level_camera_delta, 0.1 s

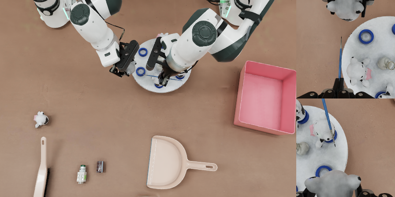R -98 845 440, 34 94 -5, -49 13 -86, 60. L 35 810 382, -29 95 9, 33 1 94, 3. Camera 1047, -2 94 34, 100 2 0

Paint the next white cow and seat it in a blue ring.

R502501508496528506460 L538494544499485495497
